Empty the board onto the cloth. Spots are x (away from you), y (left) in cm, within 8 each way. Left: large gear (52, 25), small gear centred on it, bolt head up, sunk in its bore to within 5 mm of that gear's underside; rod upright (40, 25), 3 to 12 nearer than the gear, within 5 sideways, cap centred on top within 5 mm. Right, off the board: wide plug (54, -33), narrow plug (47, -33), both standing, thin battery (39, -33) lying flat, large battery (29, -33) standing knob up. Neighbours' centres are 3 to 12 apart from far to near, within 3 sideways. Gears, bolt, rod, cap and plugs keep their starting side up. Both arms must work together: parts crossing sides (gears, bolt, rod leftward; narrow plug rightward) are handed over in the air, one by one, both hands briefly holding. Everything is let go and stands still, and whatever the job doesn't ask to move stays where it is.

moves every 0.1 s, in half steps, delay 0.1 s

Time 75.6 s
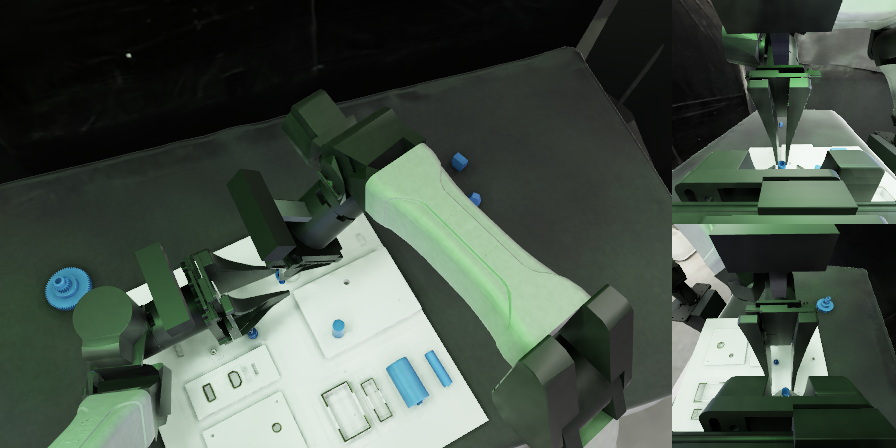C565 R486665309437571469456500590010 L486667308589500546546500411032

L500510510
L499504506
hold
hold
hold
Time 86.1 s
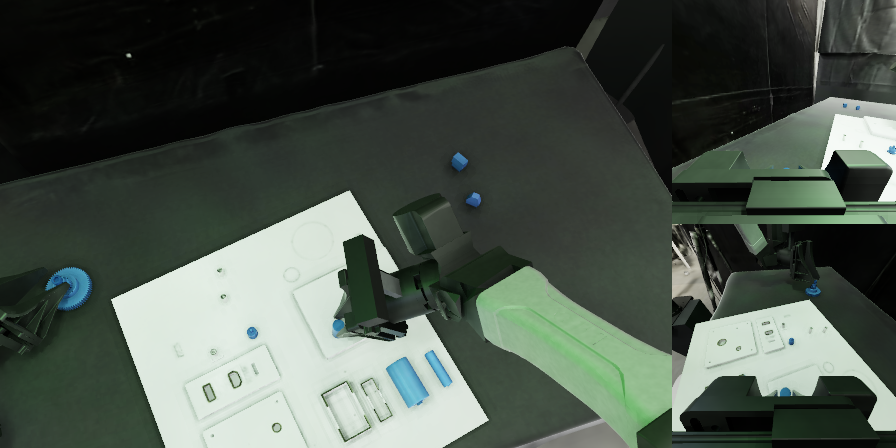C565 R504681297418556488485500599022 L408681314552501586586499448038

R500500500500500500493
R500500500498500501495
R500500500500500500495
R500500500500500500495
R500500500500500500507
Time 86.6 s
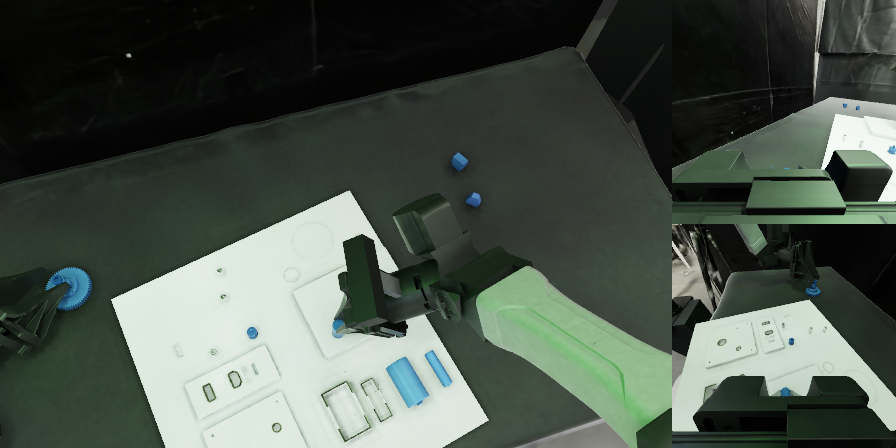C565 R504681297418556488485500599013 L408681314552501586586499448038

hold
R500492500501500502500 L500490500501500502500
R500484500504500502500 L500480500502500503500
R500472500506500505500 L499454498507500507500
R500460500510500507500 L499428496511500512500
R500436500517500510500 L521400488515504514500
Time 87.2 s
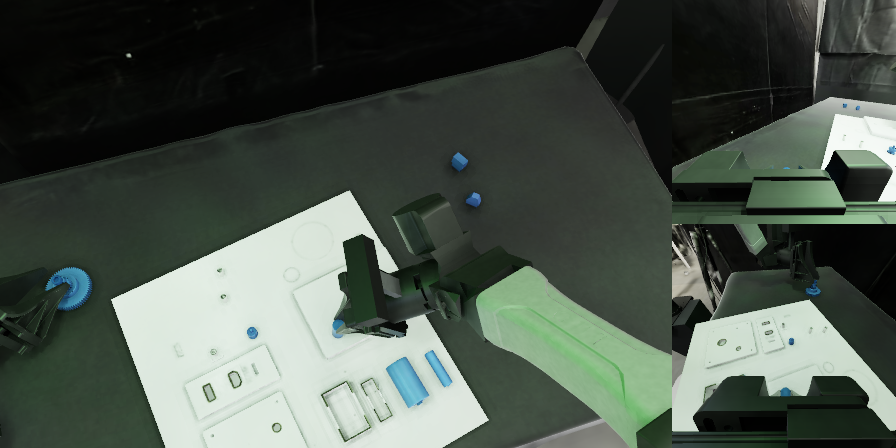C565 R504681297418556488485500599013 L408681314552501586586499448038

R500416500522500514500 L543378481517506517500
R484402512522492514500 L594404479509516513500
R468402521518484511500 L632442481500526507500
R451424528505476504500 L665480486492534503500
R445456523493470497500 L676500483487536499500
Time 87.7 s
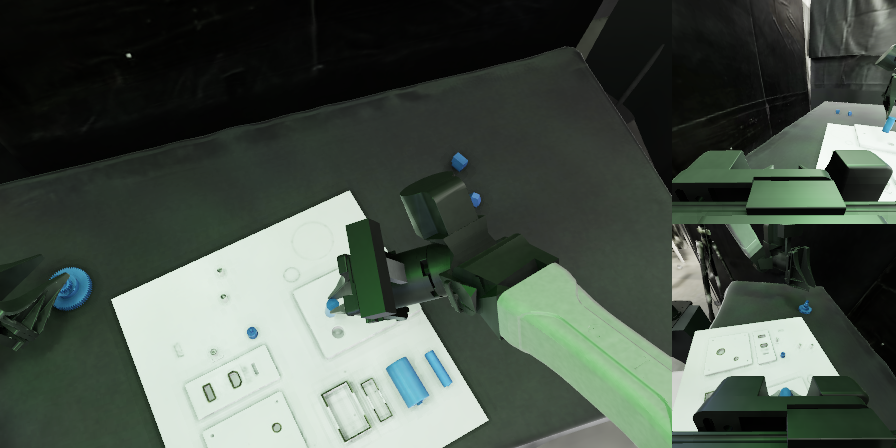C565 R502668300415552493484488598014 L415664312555499584583509446038

R451494511480468490500 L668504479486534501500
R462512498475466486500 L660498478487532502500
R469510491477468485500 L655498479491532504500
R472502488479470488500 L656504476491530504500
R480498482483476490500 L647512475490528503500
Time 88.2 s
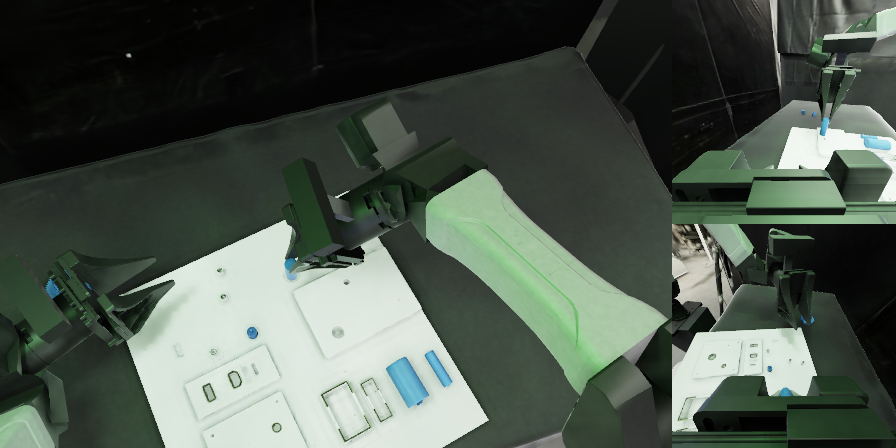C565 R489661310419555477467490594014 L449665310574505567567503426038

R489500478483480493500 L636514476490526503500
R501502474485486493500 L606508480492520503500
R505502476488492497500 L581502483495514504500
R506500478489494498500 L555496487498508504500
R503498483493496500500 L539492489501506504500
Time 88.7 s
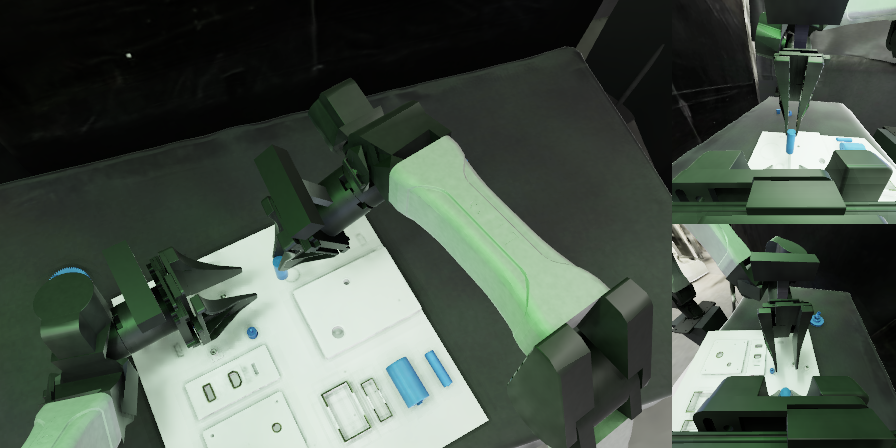C565 R486661310426557466457498590014 L476669308585510552552497415038

R499498488495498504500 L523490491
R497498490 L514486492
R499500491 L513484493
R498498494 L510482493
R498496497 L510482493
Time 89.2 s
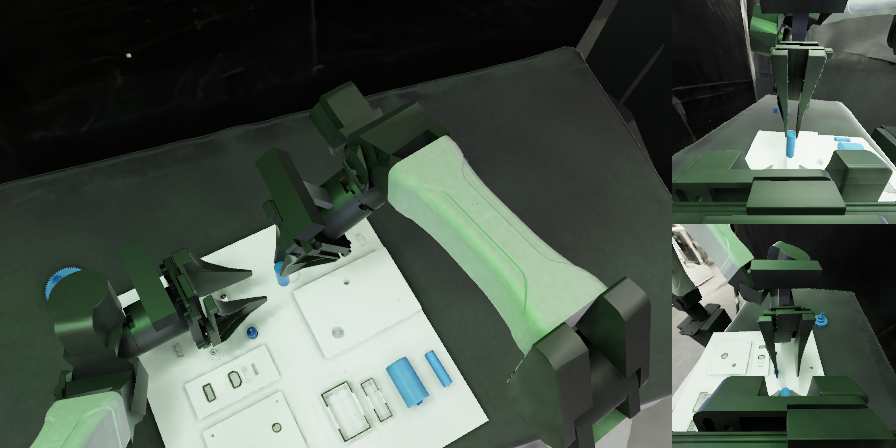C565 R486662309426556463456501590014 L478670307585512551552496415038

R497494500 L510482493
R498494501 L506490495
R498494501 L504500495
R500492500 L499508496
R500492500 L499508496
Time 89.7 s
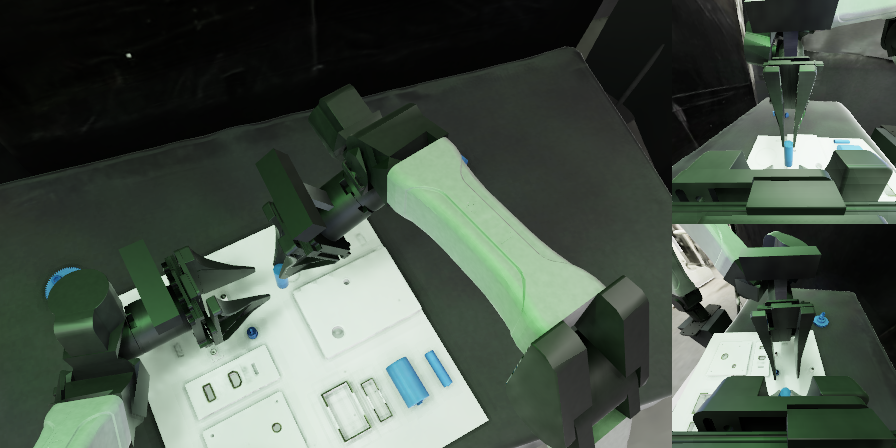C565 R486662309426556463456501590014 L479667307586511550551499414038

R500490500 L499504498
R500490500
R502492499
R501496502
hold
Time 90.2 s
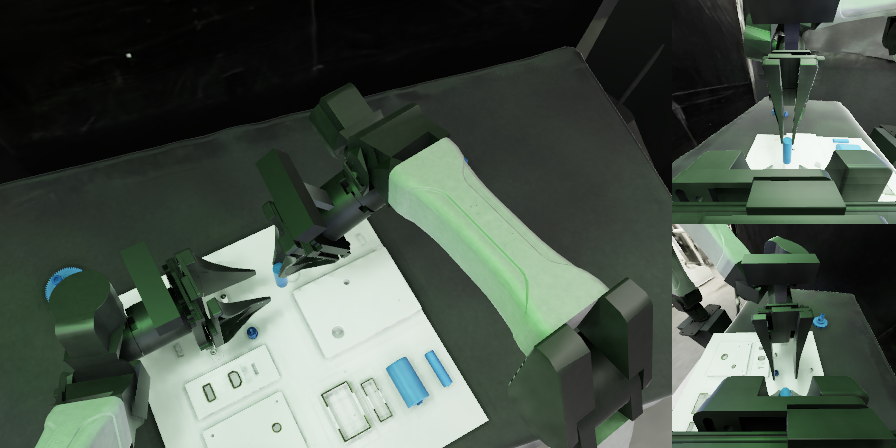C565 R486661309425555463456500590014 L479668307586511550551499414038

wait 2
L509502506500502500500
L519502509500504500500
L528500514502508499500
L534500520503510500500
L529502523503508500500
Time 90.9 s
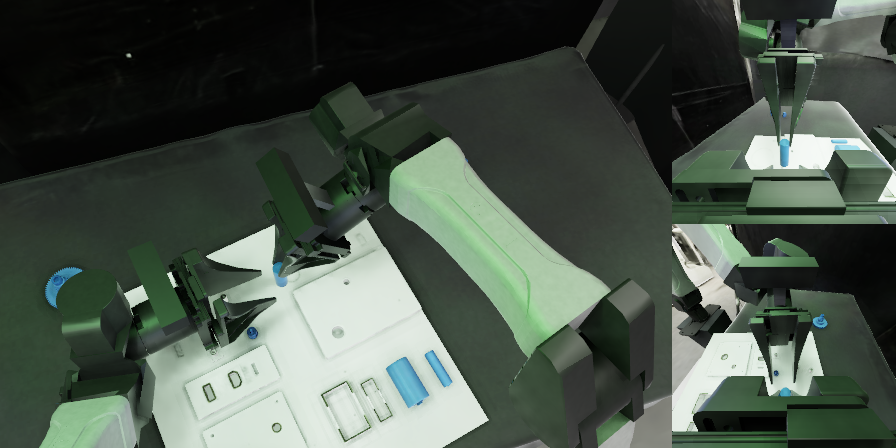C565 R486661309425555464456499590014 L481668306586511549550499413038

L525504521502506499500
L517508517500504500500
L513508518
L507504517
L505504514
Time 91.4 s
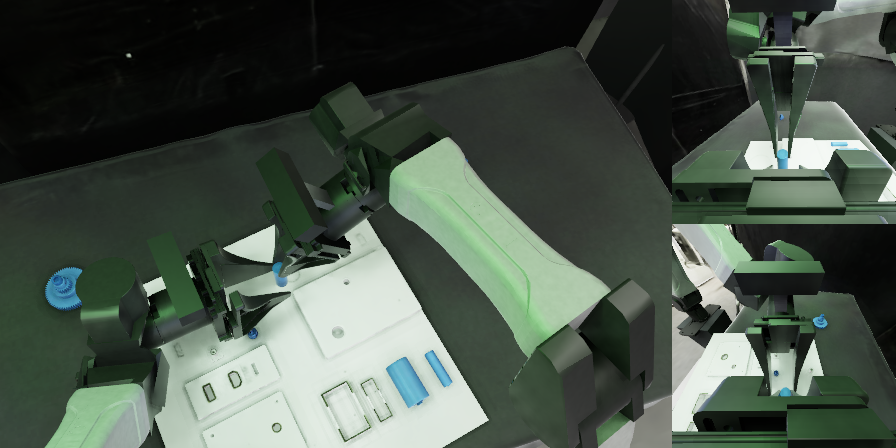C565 R486661309425555464456499590014 L486667309588511546546500411038

L504506512
L503506510
R502504499 L503506510500502500495
R502504499 L502504506500502500495
R502504499 L501502502500502500493
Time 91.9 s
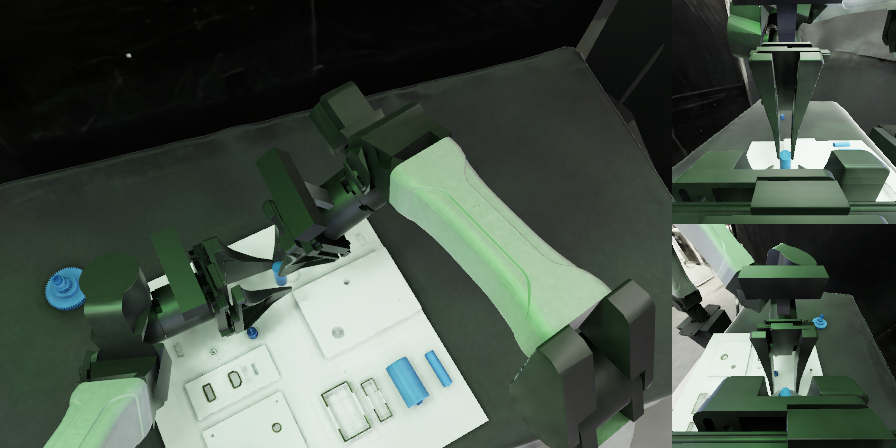C565 R485661309425555464456499590014 L486668310588511546546500411033

R502504499 L502500499500502500493
L500500497500502500493
R502504499 L500500497500502500493
R502504499 L502500499500502500493
R502504499 L502498499500502500493
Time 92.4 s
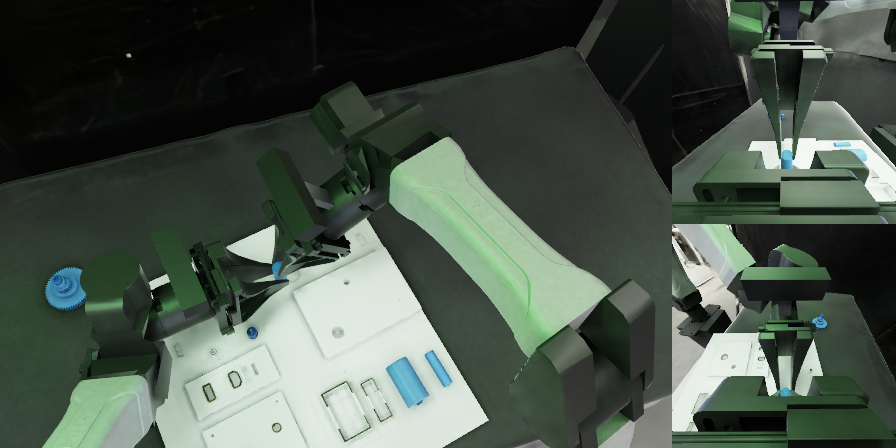C565 R485661309425555464456499590014 L486668310588511546546500411019

R502504499 L502498499502500499494
L502498499502500499495
L502498499502500499495
L500498500502500499495
L500498500502500499495
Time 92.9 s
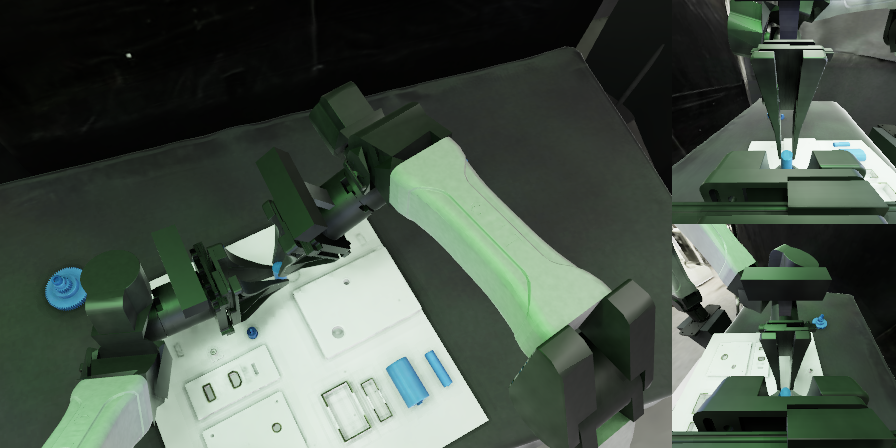C565 R486661309425555464456499590014 L486668310589511545545500411014

L500498500502500499507
hold
hold
hold
hold
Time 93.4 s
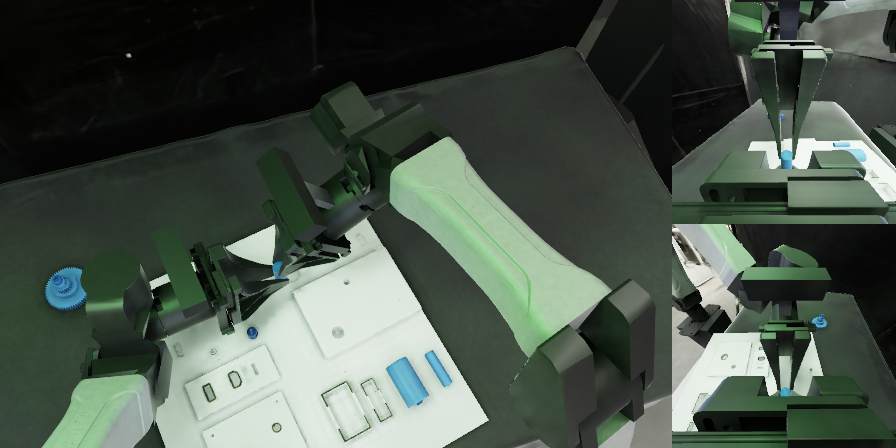C565 R486661309425556464456499590014 L486668310589511545545500411014

hold
hold
hold
R500502500500500500519
R500500500500500500519
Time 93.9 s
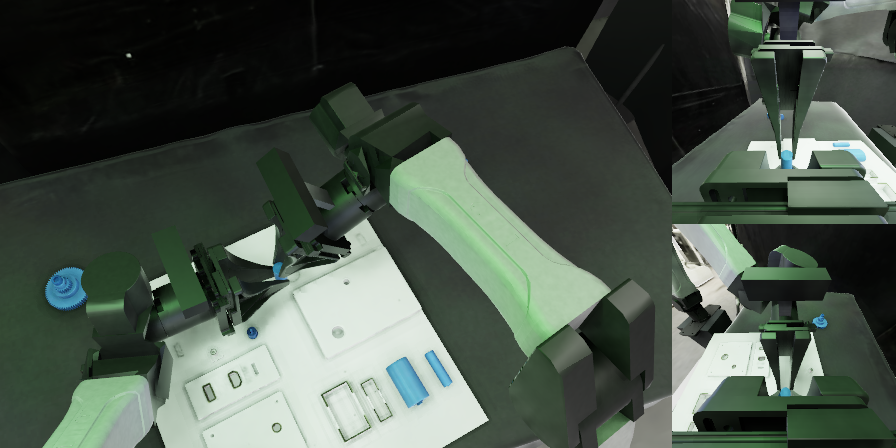C565 R486661308425555463456500590014 L487669310589511545545499411014

R498500501500500500511
R498496504
R498494504 L500504497
R498494504 L500504497
R498496504 L500504497
R503484508504500502500 L487504492496496501500
R510474510507502503500 L473504487496494501500
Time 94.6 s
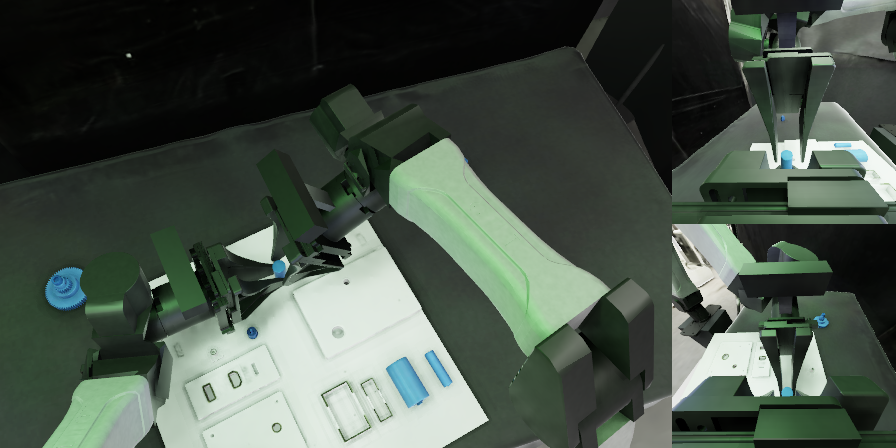C565 R486661308425556463456500590032 L486668311589510545545501411014

R523462508510510503500 L445506476496486501500
R535456504511518505500 L416502467496480501500
R548462495511530502500 L380500464501476502500
R546464491514536502500 L360500463508474504500
R543476491514544502500 L353508461511474505500
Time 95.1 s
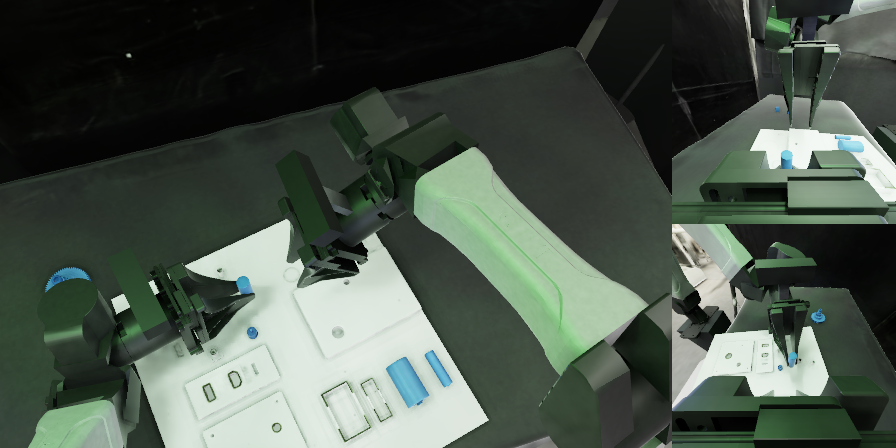C565 R491660307424557468462501592032 L475670306584512553553497416014

R541488495513548501500 L357514456509476506500
R546498499510554500500 L362514457512478506500
R550500501510560500500 L362512457513480508500
R555500497510564500500 L365518457511480509500
R556500492509568499500 L367528456510480507500
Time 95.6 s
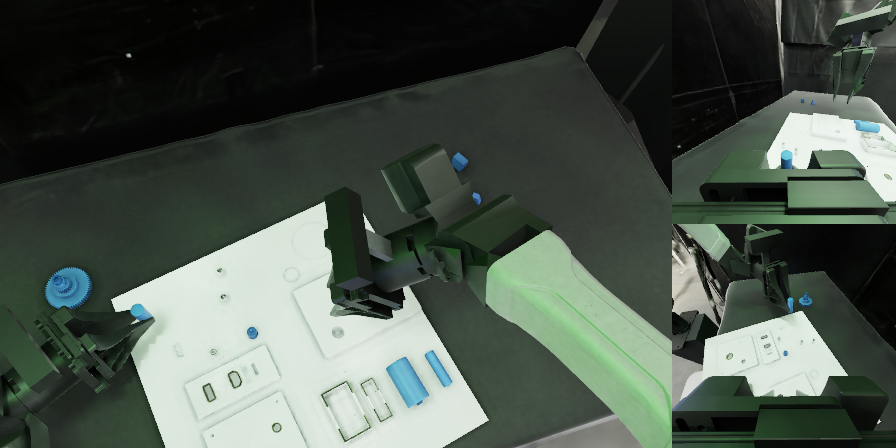C565 R502662299422561490489502599032 L443674299570511570571501429014

R562500490507572500500 L386538462507484507500
R568504488504576499500 L399546470505486504500
R573508484502578499500 L429548480501492502500
R575512480500580497500 L449548488500496500500
R578516475499580498500 L474546494498500497500
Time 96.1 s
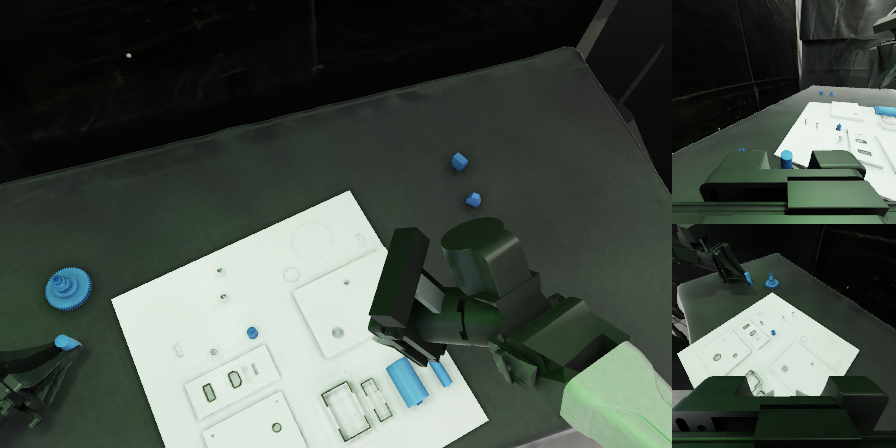C565 R518667292430566526535501593032 L418681291558510581581506441014

R582522473497582500500 L489544498495502494500
R582532473494580499500 L496538498495502494500
R579540472493576500500 L496530501496502495500
R567544476493564500500 L494522502
R558546478494554502500 L492516503500500497500
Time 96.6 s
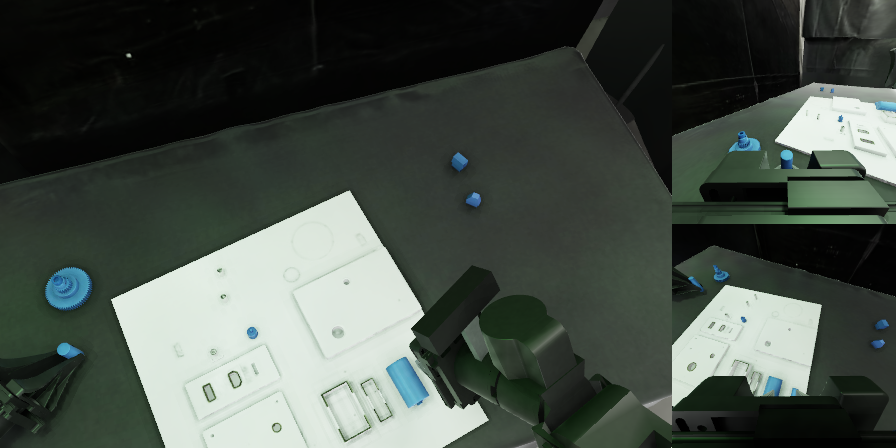C565 R531672286448569550571501571032 L417688290559511580581501441014

R540538483496538501500 L494512502
R529530486497528502500 L494506502
R517516493500516503500 L494504499
R508506494502510503500 L494504499
R503502498 L494506499
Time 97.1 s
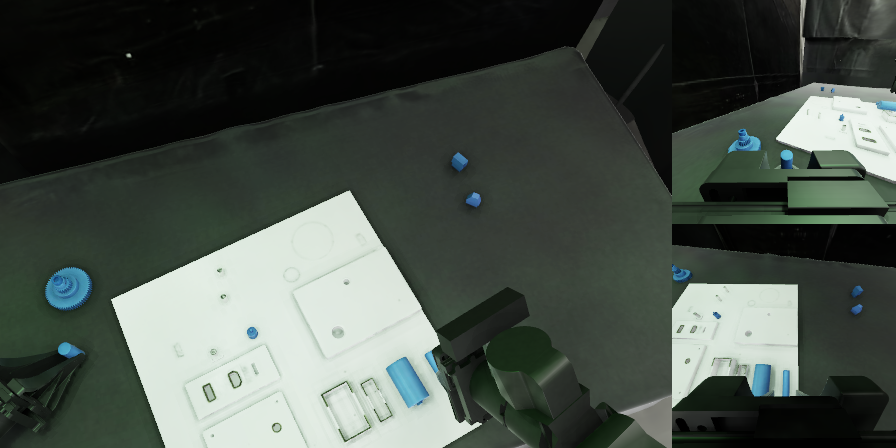C565 R539678283462572559586503551032 L416689291559511580581500441014

R502502496 L494506499
R501504494 L496504501
R499504496
L497496502
L498496501
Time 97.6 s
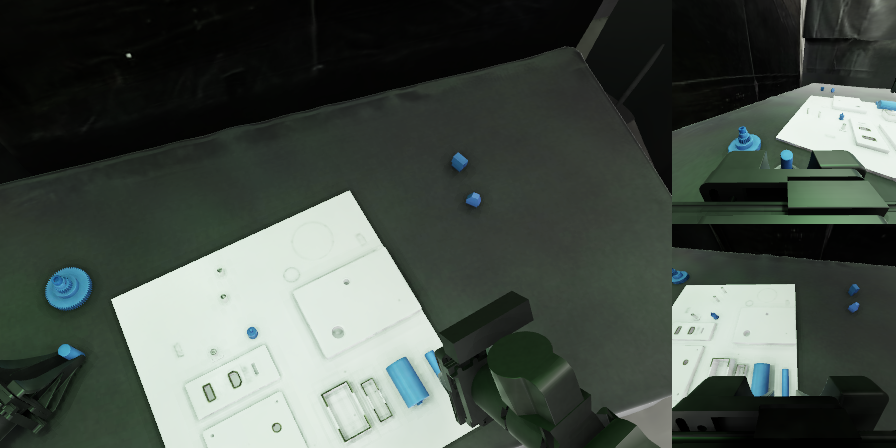C565 R539679282463571560587503549032 L416690290559510580581500441014

hold
hold
hold
hold
hold
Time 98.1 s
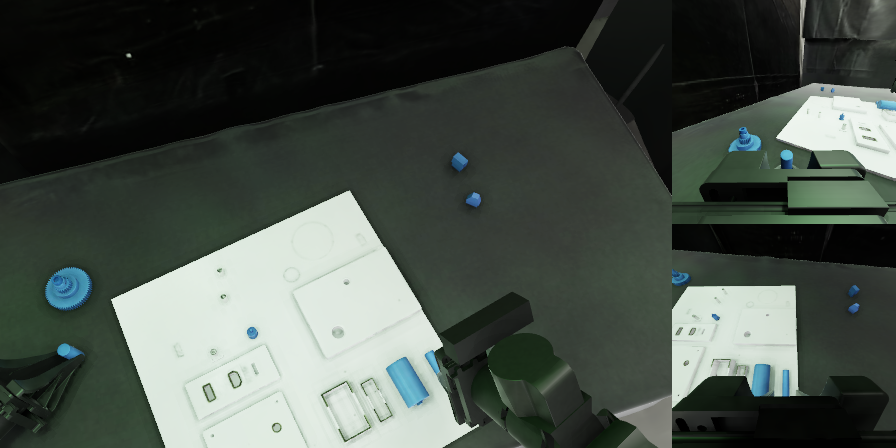C565 R539679282463570560587504549032 L416690290559510580581500441014

hold
R500508500495500496500
R498514504491500494500
R497526510485500489500
R495530514482502486500
R491522521483502487500
R489514525486502491500
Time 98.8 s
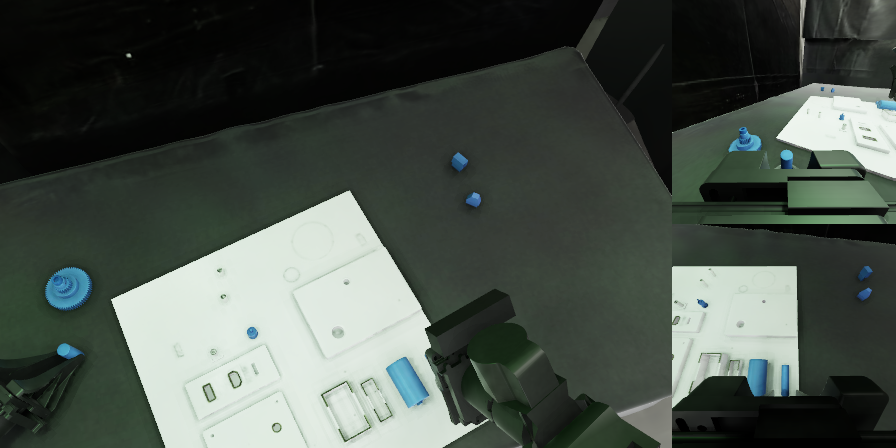C565 R540686282468579553587502549032 L416690290559510580581500441014

R489508525490502493500
R488508521490502493500
R491506519491502494500
R492506516492502496500
R497502512495502496500
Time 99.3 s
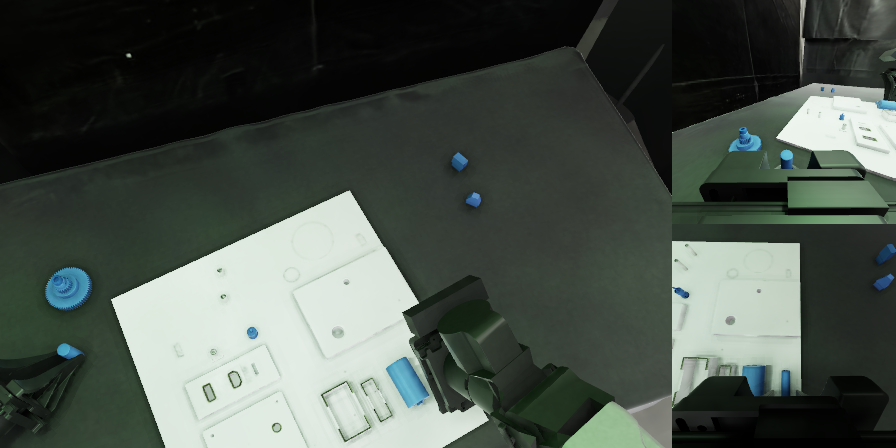C565 R538690284474585545587500549032 L416690290559510580581500441014

R495500511
R497496512
R495492514
R495492514
R495492514
R495492514
R495492514
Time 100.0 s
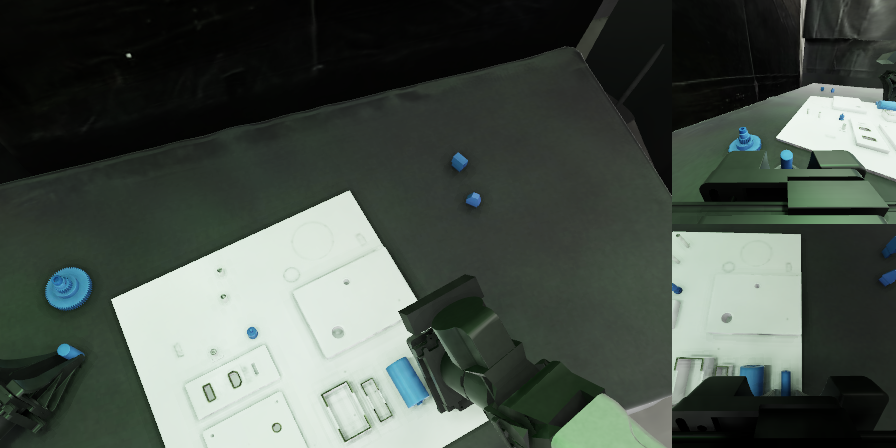C565 R538692284475587543587500549032 L416690290559510580581500441014

R495492511
R499494508
R502496503
hold
hold
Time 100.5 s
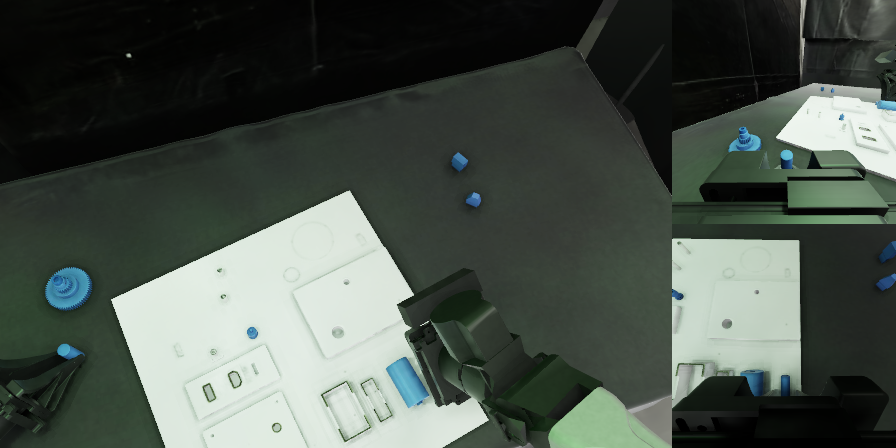C565 R538691285475586544588500548032 L416690290559510580581500441014

hold
hold
R500500497497500500495 L500500500500500500524
R500500497497500500495 L500500500500500500524
R500502497497500500493 L500500500500500500516
R502504496497500500493
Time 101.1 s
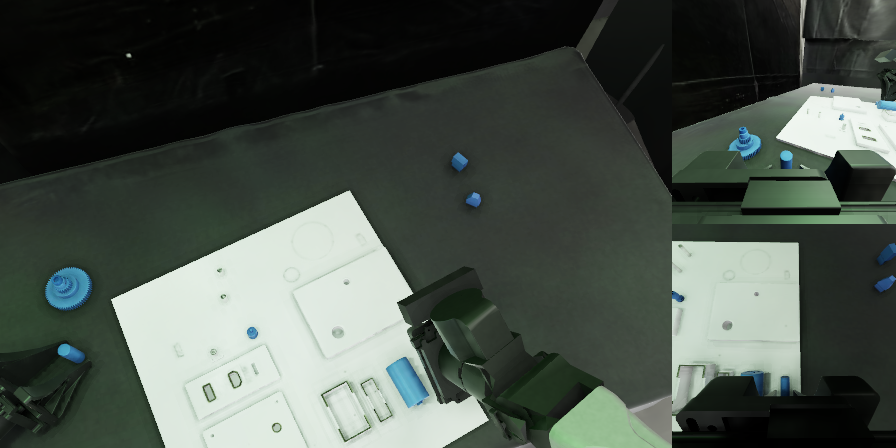C565 R537690286475586545588500548025 L416690290559510580581500441041

R503506493497500500493
R502504496497500500494
R502504496499500498493
R500504497499500498495
R500502497499500498495
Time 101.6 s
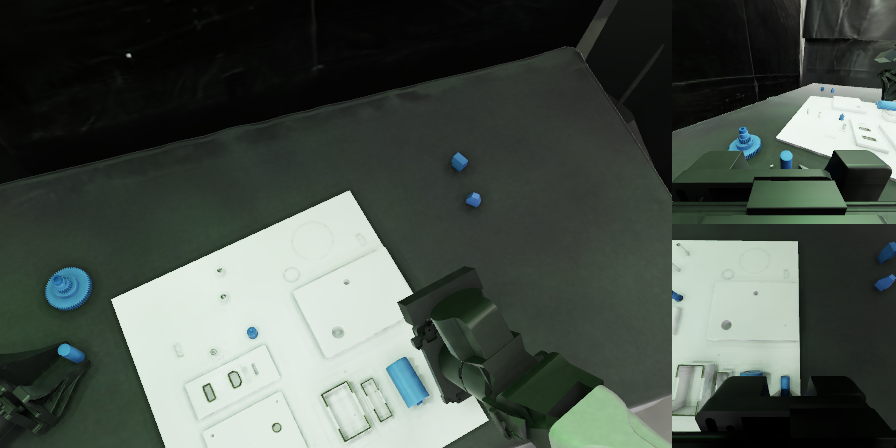C565 R538690286476586544588500548012 L416690290559510580581500441038

R500502497499498498495
R500492500502498503507 L500488500502500503500
R497480502506500505500 L500476500504500505500
R496458508515500511500 L500448500508500511500
R491436514523500515500 L499426498515500517500
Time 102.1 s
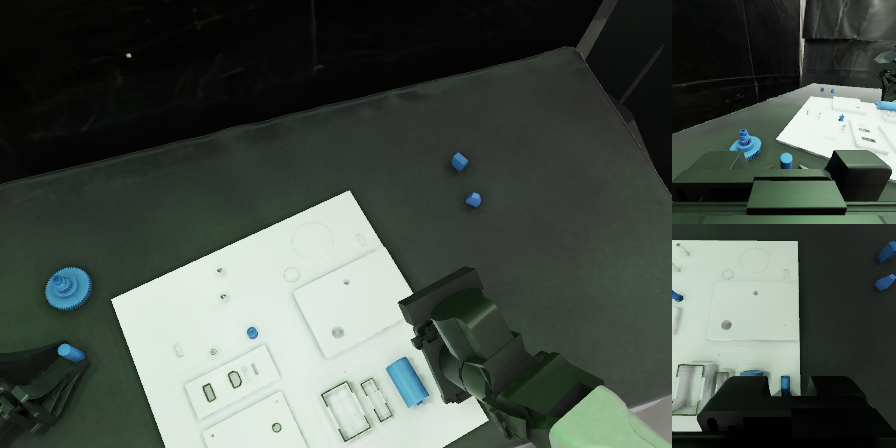C565 R538690286475586544588501548011 L416688290559510580581501441038

R497422534529500519500 L496404491518496521500
R507422547527500517500 L493396480522494524500
R534446581519500509500 L519420479510486520500
R552464606510496500500 L545444487497478517500
R566484625504492495500 L578486498481470509495
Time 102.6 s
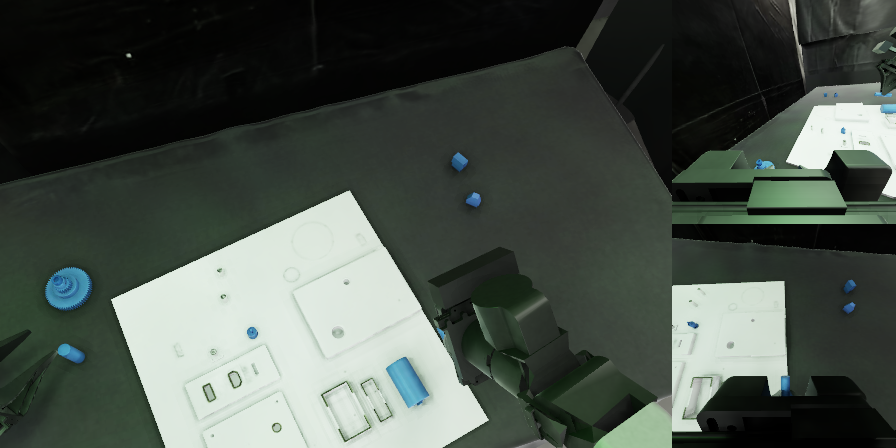C565 R542679294471578555590502543011 L415667288554508584581522446038

R566498628501486492500 L596514509471464504495
R561504624503482490500 L600536512463458497494
R558506624504480492500 L591546510458450493500
R551508611505482494500 L584552506457446492500
R545510596505484494500 L580554504454444491500
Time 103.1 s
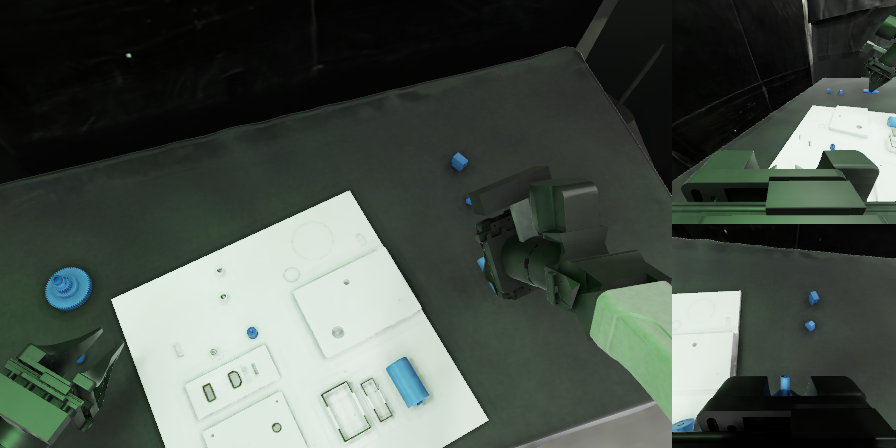C565 R556682316476582551591500541011 L437663289543521588586521453027

R529518568501486494500 L577564501453442490500
R518524549499488496500 L579570497450442489500
R507528527495490496500 L580578494449440488500
R502530513493492497500 L579574492449440488500
R499524508494492499500 L562558500457444489500
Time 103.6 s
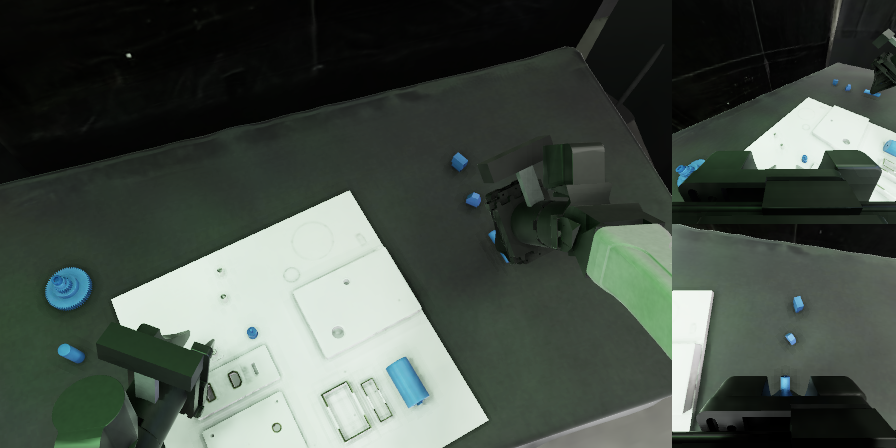C565 R563687329477585548589499545011 L461670290526541588595508468029

R499518508497494500500 L546552501464450491500
R499510508 L522548496471458494500
R500506510 L510544493476466498500
R499504508 L498536494483476500500
R499504508 L496528495488484501500
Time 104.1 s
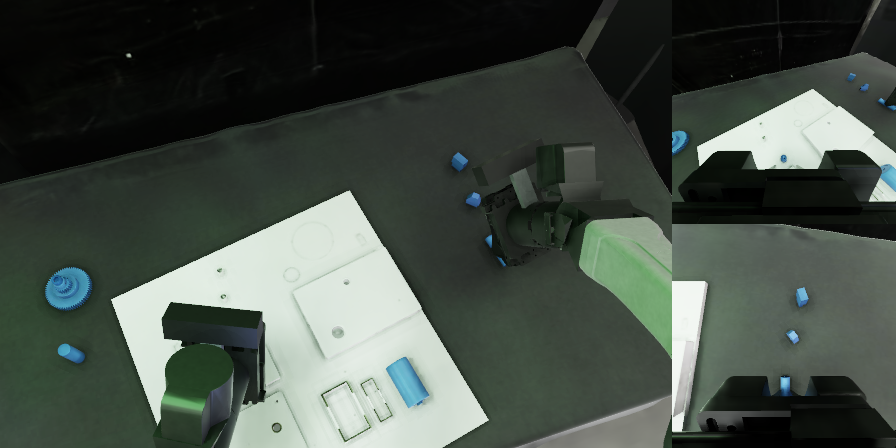C565 R563692329477587544589500546011 L474676291509556582600498490029

R499504508 L495522496493490500500
R499504508 L499520498494494502500
R499504508 L500520500494496502500
R499504508 L500520500494496502500
R500504507 L502516499
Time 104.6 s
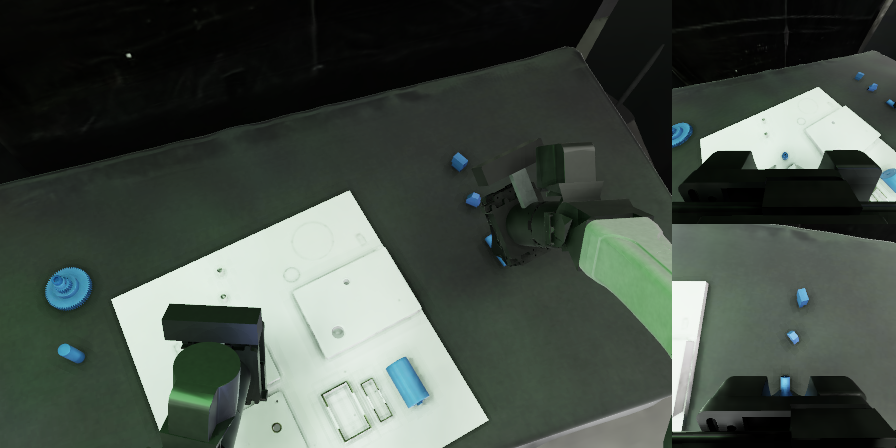C565 R563692329477587544588500547011 L474677291505558581600498495029

R500504507 L502508499
R501504504
R501504502
R502504499
R502504496
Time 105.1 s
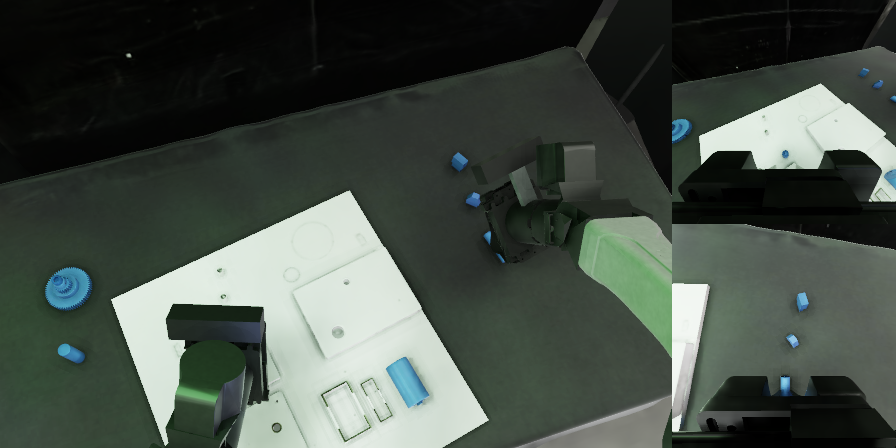C565 R563692331476586545588500548011 L474679290504560580600498496029

R502504496
R502504496
R502504496
R502504496
R502504496
R502504496497500500523 L500508507498500501500
R502504496497500500523 L498516514496498501500
R502500496497500500514 L498528524494498502500
R495494494 L497534530491498501500
